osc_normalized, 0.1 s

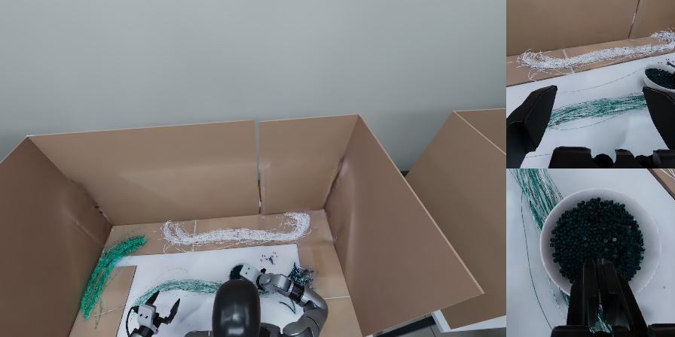R 249 7 53, 31 58 -75, 87 -49 -2, 2. L 156 288 179, 91 -33 -26, -33 -94 4, 82. Camera -67 -36 1089, 68 0 -73, -2 -100 -2

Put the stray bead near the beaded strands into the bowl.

[0.002, -0.001, 0.001, 0.000, 0.000, 0.000, 1.00, 0.000, 0.000, 0.000, 0.000, 0.000, 0.000, -1.00]
